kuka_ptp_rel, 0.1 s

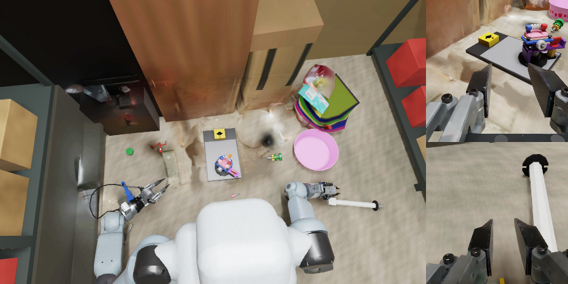R joints -75 72 32 67 51 30 66, 199 -638 84, -5 -90 -43, -100 7 -4, 22. L joints 97 -50 -38 -85 -28 -25 54, 316 263 231, 59 -76 -29, -79 -61 0, 36. Camera 51 38 1493, 34 -2 -94, -11 -99 -1

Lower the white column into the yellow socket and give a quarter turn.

R: PTP_REL {A1 0.17, A2 0.04, A3 0.45, A4 -0.70, A5 0.33, A6 0.24, A7 0.10}
R: GRIP(21.7)
L: GRIP(36.6)
